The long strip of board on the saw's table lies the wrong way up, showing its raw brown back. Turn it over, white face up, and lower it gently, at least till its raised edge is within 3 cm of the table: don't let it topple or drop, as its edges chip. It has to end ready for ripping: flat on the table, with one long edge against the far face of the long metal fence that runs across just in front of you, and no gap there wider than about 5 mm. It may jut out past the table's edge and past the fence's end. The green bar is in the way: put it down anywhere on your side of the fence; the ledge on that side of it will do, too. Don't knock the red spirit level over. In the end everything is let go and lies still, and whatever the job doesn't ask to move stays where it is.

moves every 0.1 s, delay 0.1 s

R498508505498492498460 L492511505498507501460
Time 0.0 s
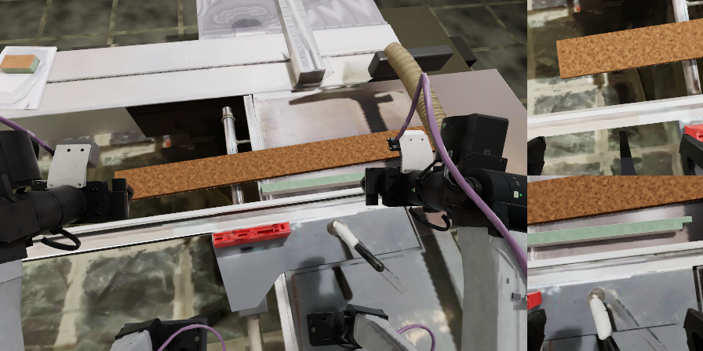C565 R562617301499589546600500503090 L425614292497588548600500506090

R496517510496484497460 L484522511497514502460
R495525514494477495479 L478532516495520503460
R493528517493473495500 L478536520495524504479
R492526518494471495500 L480533522497527504489
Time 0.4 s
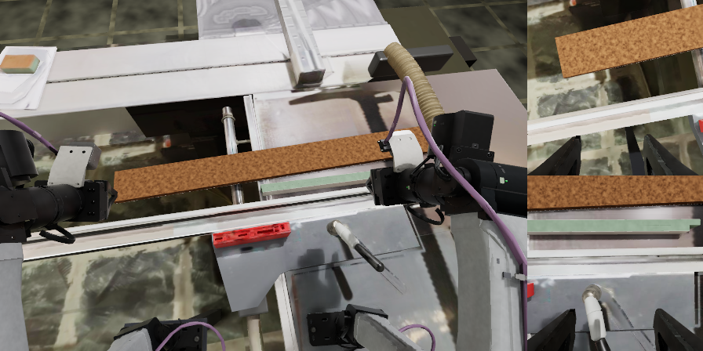C565 R562622303496592540599497516050 L419621294500590543600502497036

R491525518495471495500 L480531522499528504500
R491524517496470495500 L480530521499529504500
R490525516496470496500 L480531521499529504500
R489525516495469496500 L480532520498529503500
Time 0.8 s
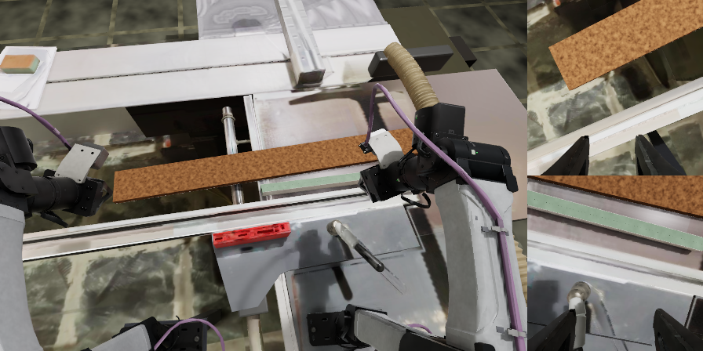C565 R561631308492595531591495541050 L412632300506593537596504474030

R489526516494469496500 L479531520498528503500
R489525516494469496500 L478528520499528503500
R490522517496469496500 L477525521500528504500
R490519517496470496500 L477525521500528504500
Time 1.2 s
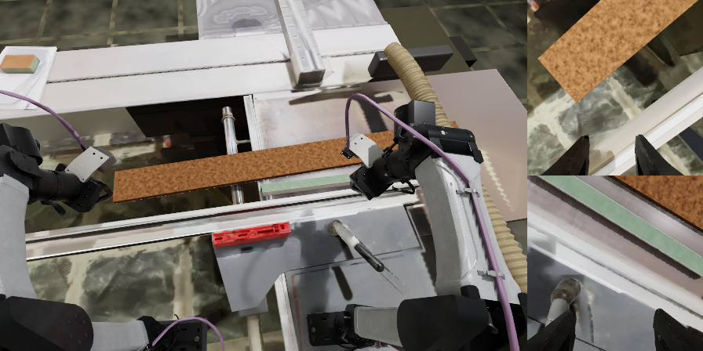C565 R560641312489597519576496565050 L404644306512595528587504450030

R491520517496470496500 L478526520499528503500
R491521516495470495500 L478528519498527503500
R493523514494470495500 L477529517498527503500
R493523513494470494500 L477530514497526503500
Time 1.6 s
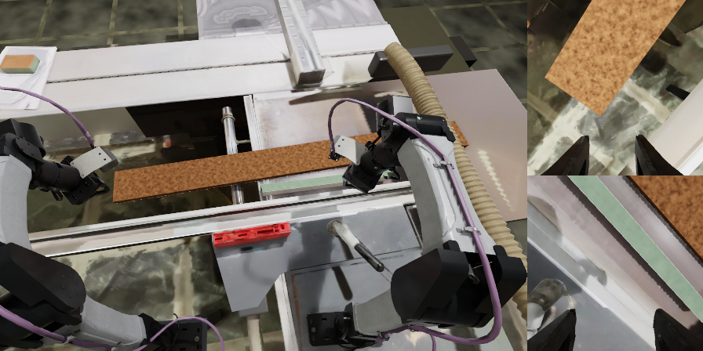C565 R557648318488599511555498584050 L396654313515596522571505430030

R494523513493470494500 L476530512496526503500
R494523512493470494500 L475531512495526504500
R495523511492470494500 L476532510493526503500
R495522507491472495500 L479531506492525503500
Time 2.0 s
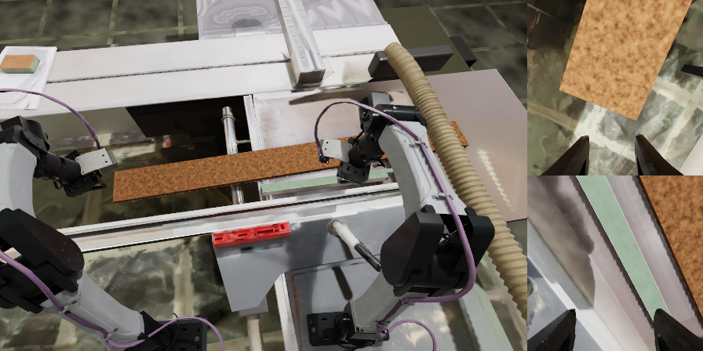C565 R556656325492600504530499596050 L388664320514598517552507415030

R496520504491475495500 L483528502492522501500
R497516501492478496500 L487523498493519500500
R498510496493484497500 L493514494494513499500
R498508496493487497500 L494512493494511499500
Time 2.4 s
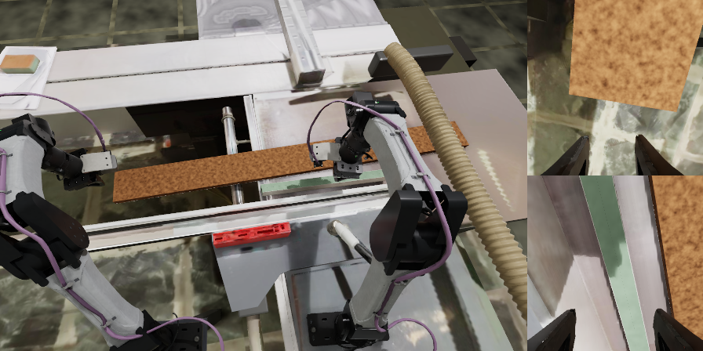C565 R555663329496600498508502600050 L381673325513599510534506406030

R498507495493488498500 L496511493494509499500
R497508496493489498500 L495513495494508498500
R497508494492490498500 L497514493493507498500
R497507493492491498500 L498513492493507497500
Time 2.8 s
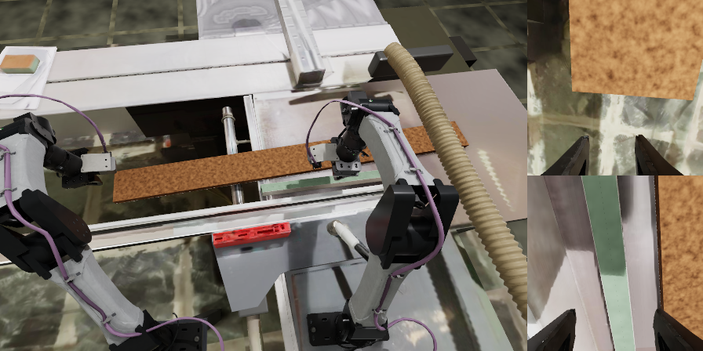C565 R554665331499600496498504600050 L379675327511599508526505404030

R498507493493492498500 L499511491494506497500
R498507493493492499500 L499511491494506497500
R498507493493492499500 L499511491494506497500
R498505493493494499500 L499510491494504497500
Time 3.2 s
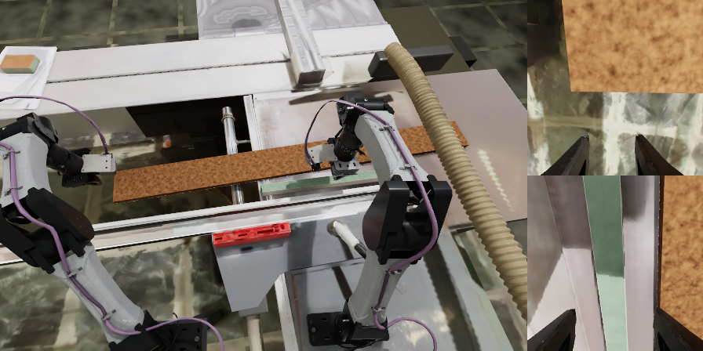C565 R554666332501600495492505600050 L377678328510599506520504402030

R498504491493495499500 L501508489495503497500
R498502490494497499500 L503506488495502496500
R498502490494497500500 L503505488495501496500
R498502490494498500500 L503504488495500496500
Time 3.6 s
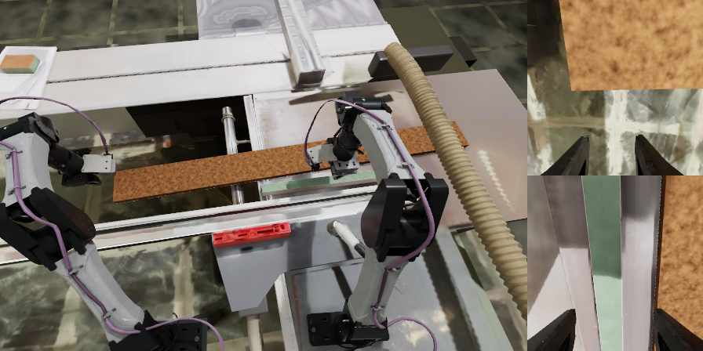C565 R554667332502600494489506599050 L376679328510599505518503402030

R498502490494498500500 L504504489495500496500
R498502490494498500500 L503504489495500496500
R498502490494498500500 L503504490496500497500
R498501490494498500500 L503505490496500497500
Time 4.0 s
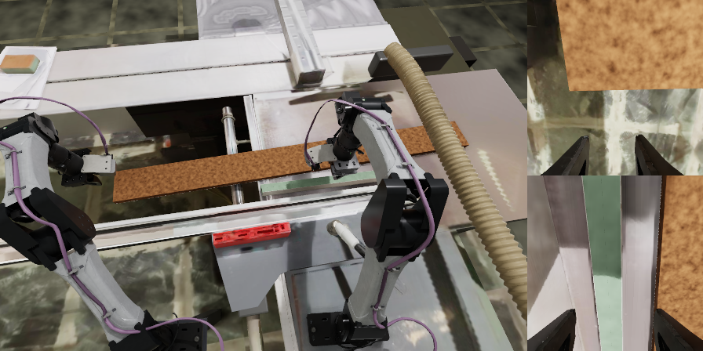C565 R554667332502600494489506599050 L376679328510599505518503402030

R498502490494498500500 L503506490496500496500
R498502490494498500500 L503506490496500496500
R498502490494498500500 L503505490496500496500
R498502490494498500500 L503505490496500496500
R498502490494498500500 L503505490496500496500
R498501491495498500500 L503505490496500496500
R498501494496499500500 L504505490496500496500
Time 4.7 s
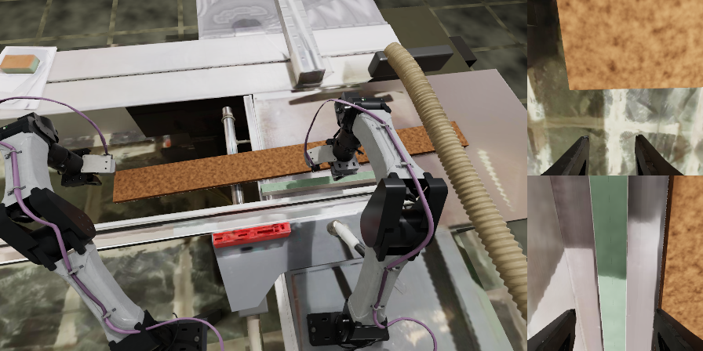C565 R554667331502600491488509599050 L376678328510599505518503402030

R499500496 L504505491496500497500
L504505494497501497500
L504504495497501498500
L504504495497501498500
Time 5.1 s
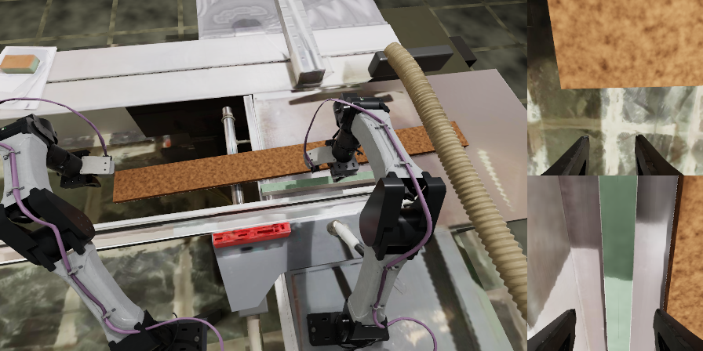C565 R554668330502599489487511599050 L376679326511599503518501402030

L503503496
L503503497
L503503497
L502503497
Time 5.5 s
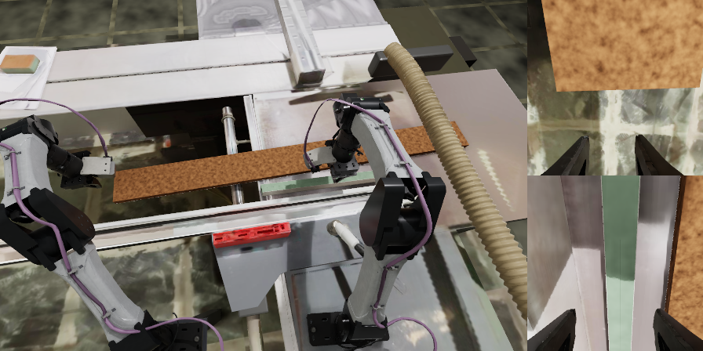C565 R554668330502599489487511599050 L376679326512599502518500402030

L502502498
L502502498
L502502498
L503502497
L503502497
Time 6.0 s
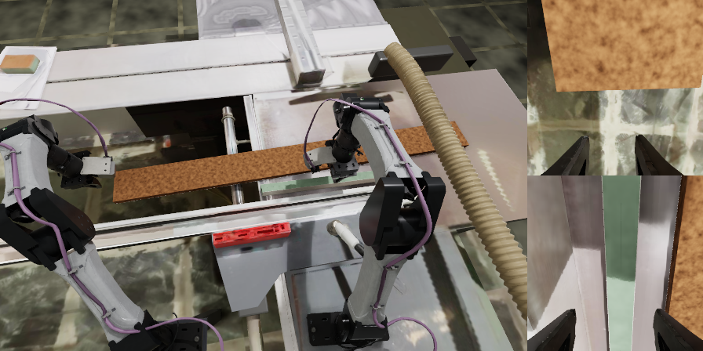C565 R554668330502599489487512599050 L377679326512599502518500402030

L502502497
L502502498
L502502498
L502502498
L502501498
L502501498
L502501498
L502501498
L502501498
L502501498
L502501498
L502501498
R500513500 L502509500
R500523500 L503516501
R500531499 L503521502
R500525501 L503519503
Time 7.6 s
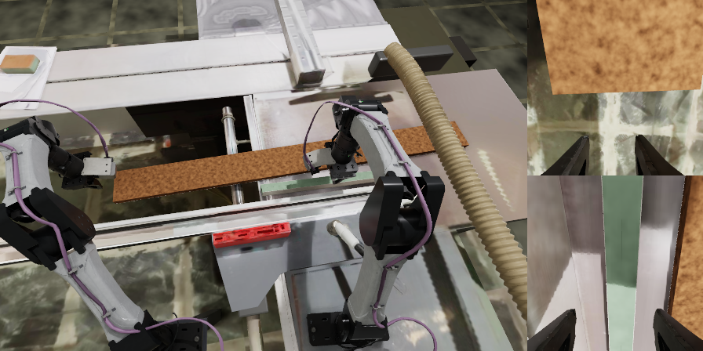C565 R554670329502599488487512598050 L377681326513599501518499402030

R500522504 L503517504
R500519505 L502515504
R500519502 L502514504
R500519501 L502513504
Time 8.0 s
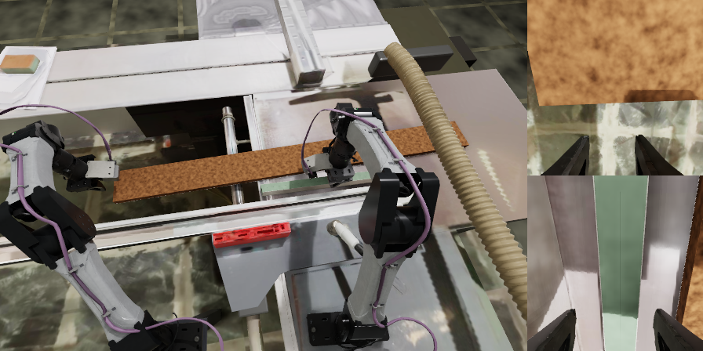C565 R554676329502599488487513598050 L377685326513599501518498402030

R500517502 L503513503
R500515502 L504513503
R500514501 L504513502
R500514500 L504512503
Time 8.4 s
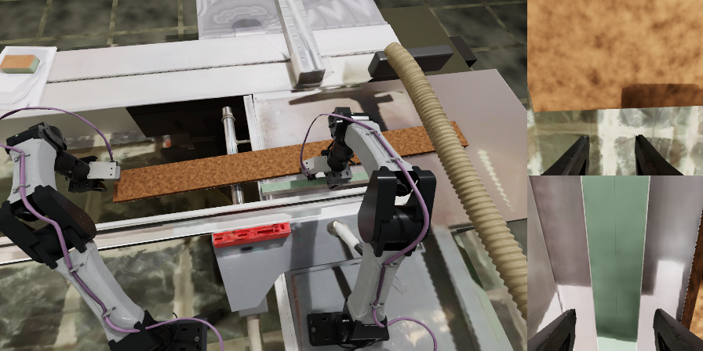C565 R554680329502599488487512598050 L376687326513599501518499402030

R500513500 L504511503
R500511500501499500460 L504509503
R500508500501499500460 L504508502
R500506499500499500469 L504506503
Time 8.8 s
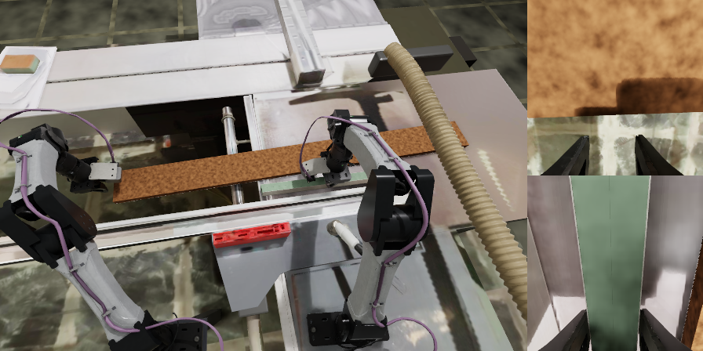C565 R554682330502599488487512599029 L376689326513599501518498402030

R500506499500500500473 L504504503
R500506499500500500473 L505504502
R500506499500500500473 L505504502
R500506499 L505504502
R500506499 L505504502
R500506499 L505504502
R500506499 L505504502
R501506499 L504503502
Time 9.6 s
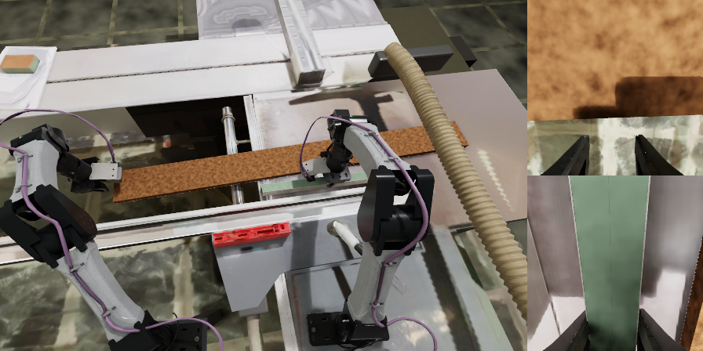C565 R554682330502599489487512598027 L377690327513599501517499402030

R500506499 L502502501
R500506499
R500506499
R500506499
R500506499
R500506499
R500506499
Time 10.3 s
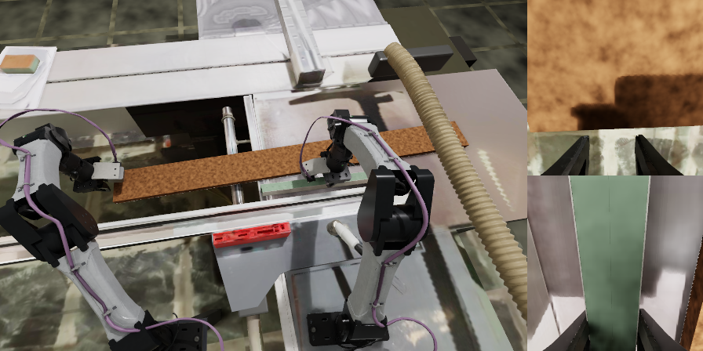C565 R554682330502599489487512598027 L377690327513599501517499401030

R500506499
R500506499
R500491499 L506501500
R500476499 L512501500
R500464499 L516499501
R500451499 L521491505503500501500
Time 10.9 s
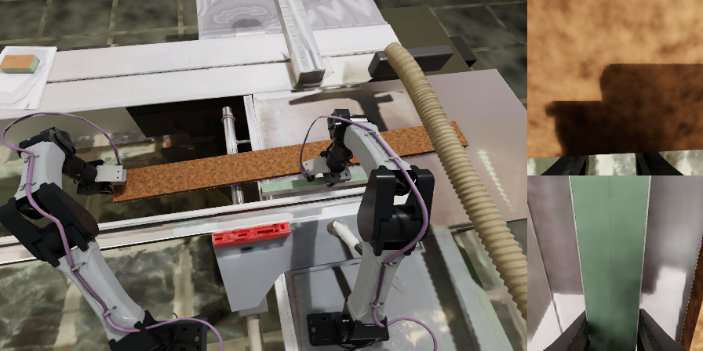C565 R554681330502599488487512598027 L380694325515599497518495402030

R500444498 L525482510505500502500
R501442494 L534478511506502501500
R496441489 L546478513505503499500
R491441483 L553479514505503497500
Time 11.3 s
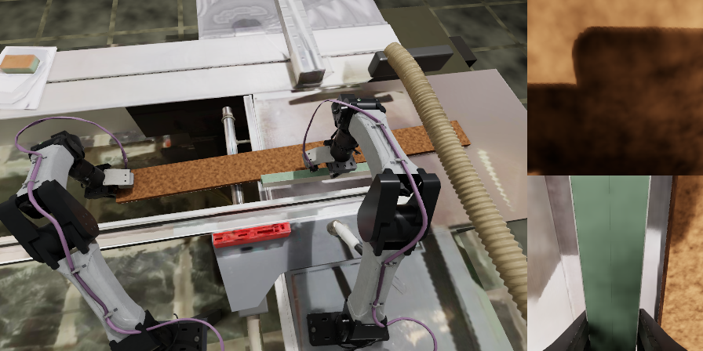C565 R553669332502599489487511599027 L383696324511599497521494402030

R489447481500500500490 L550480514505503496500
R481454476 L553481512506502495500
R475458473503502500490 L555481511506502495500
R478463476504502501490 L548481510506501495500
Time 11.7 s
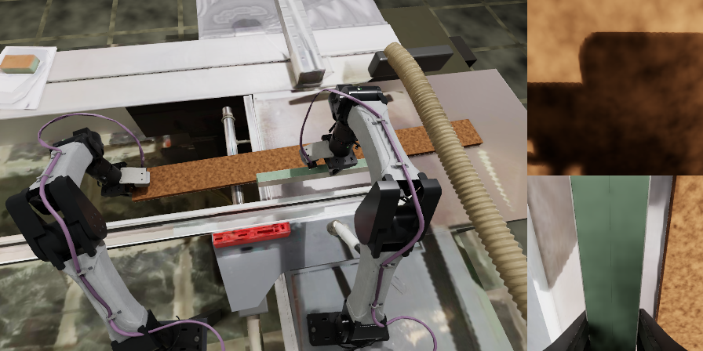C565 R549660329502599487484513598027 L395695325511599496520494402030

R476470475504503501490 L552481512506502494500
R476478475504504501490 L555482512506502493500
R480482479504504501490 L550483511506502493500
R475482482506504502490 L554482511506502492500
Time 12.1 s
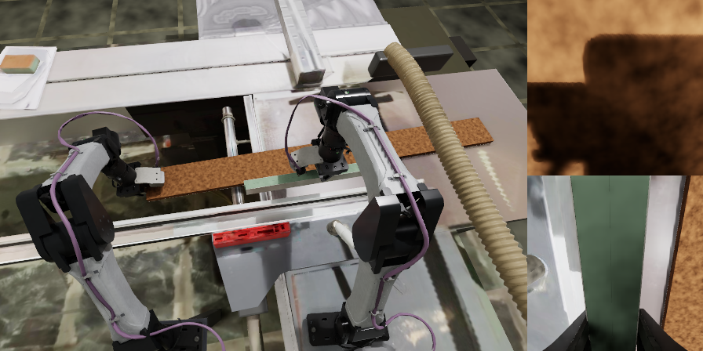C565 R541655322503599486483514598027 L406694325511599497520495402030

R473481485509504502490 L558482510506502491500
R477482487508504502490 L551482509506502492500
R475482485508504503490 L555482510506502491500
R474483485508505503490 L558482511507502490500
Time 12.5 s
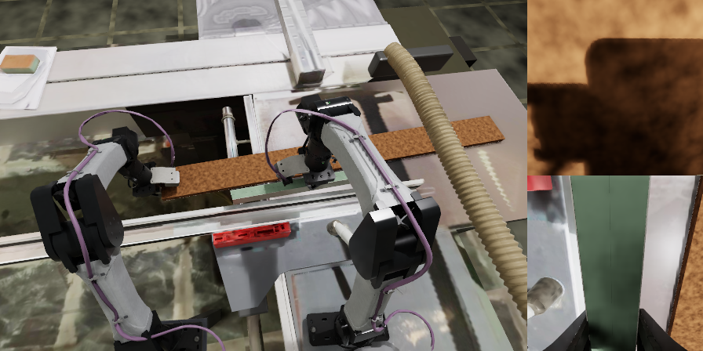C565 R532655316504599488483513598027 L418694325513599497520494402030

R478484486508505503490 L551482510507502490500
R475483485508504503490 L555481510507502489500
R473483485508505504490 L558481511507502489500
R477483487507505504490 L552481510507502490500
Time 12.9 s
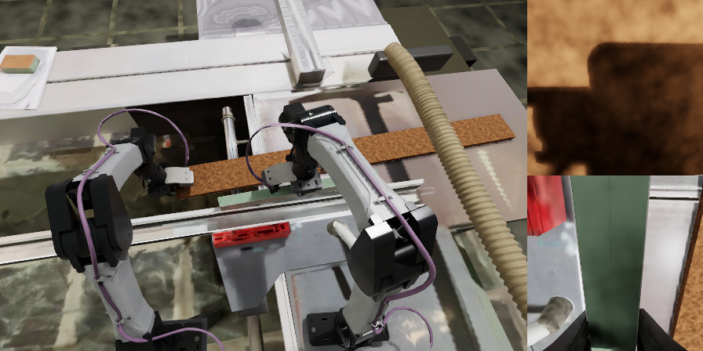C565 R524655311505599490483511598027 L429695325516599497520494402030

R476483484507504504490 L557480510507502489500
R476484482507505504490 L560480510507502488500
R480484484507504504490 L553480510507502488500
R479484482507504504490 L556480511508502487500
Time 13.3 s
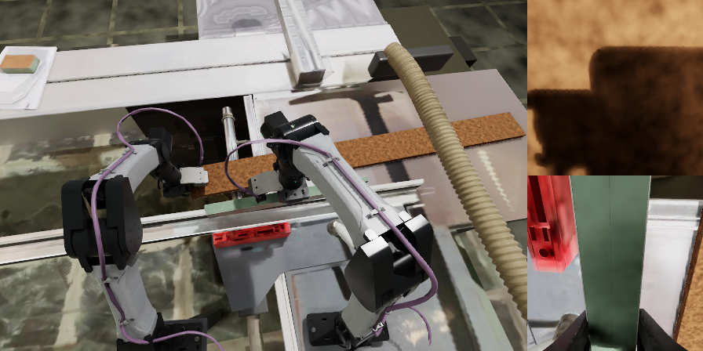C565 R516654305505600492483509598027 L441695326519598497520494402030

R479484480507505504490 L559479511508502487500
R482485482507505504490 L553479511508501488500
R481485477507504504490 L555478511508502487500
R481485475507505504490 L556477511508502486500
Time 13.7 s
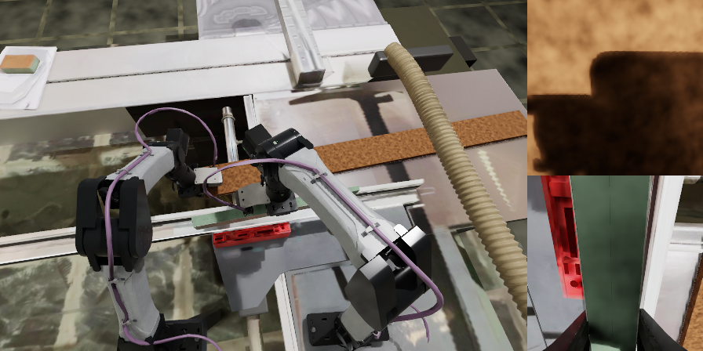C565 R510654298505600493482507598027 L452696326523597498520493402030

R482486469506504504490 L551477512508502487500
R482486466506504504490 L547477512508502487500
R486486466506505504490 L525473515515506484500
R488486465506505505490 L504470519521509482500
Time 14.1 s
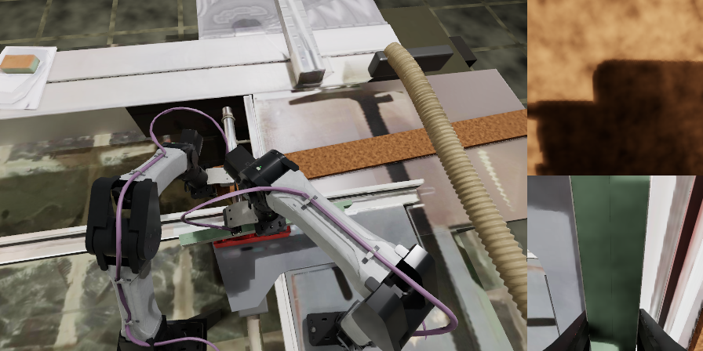C565 R504653287505600495481506598027 L462696326528596499521493402030

R490488466506505505490 L491467522527512480500
R490490465505505505490 L483463528531514481500
R490497468505505505490 L483463530534515482512
R490504470504506505490 L487464529535516483512
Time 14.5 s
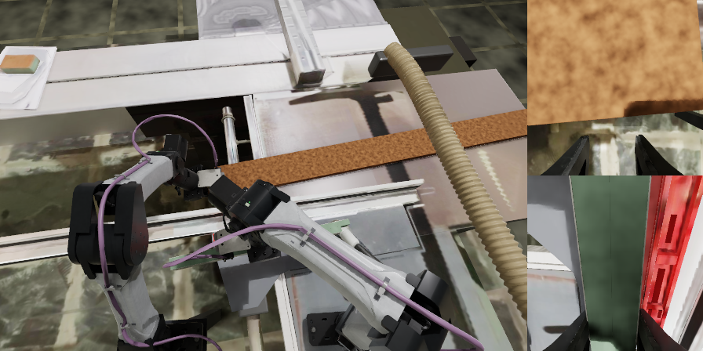C565 R500653274506600496480505598027 L458694327543590510514504401033

R491514479504506505490 L494466526535517484518
R491520486504506506490 L496466525535516484512
R491525496505505507490 L499465525536516484518
R490525502505505508490 L500466524536515485513
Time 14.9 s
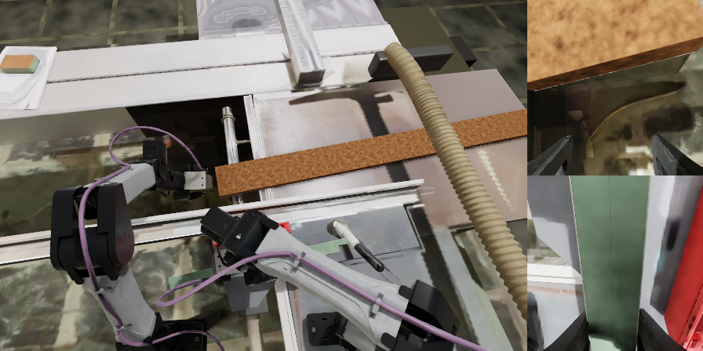C565 R500661264509600495481506598027 L453692330557579524506525403056

R489514506506504509490 L502469520529512489507
R488512508505503508490 L504472517527511489512
R488511507505503508490 L505475515524511490512
R491513506504502506490 L504479512523510490507
